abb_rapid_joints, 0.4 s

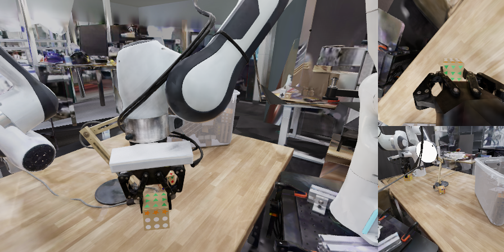R joints 3 17 24 -125 -5 138 90, 485 255 167, -7 3 -100, 87 49 -5, 56. Camera 283 589 505, 32 -88 -35, -94 -35 1
MoveAbsJ [3.0,17.1,23.8,-125.0,-5.4,138.0,89.7], vmax, fine, tool0;
g_MoveTo 56.5;

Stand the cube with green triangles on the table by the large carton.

MoveAbsJ [7.3,29.0,21.2,-112.4,-10.1,135.7,93.4], vmax, fine, tool0;
g_MoveTo 16.8;
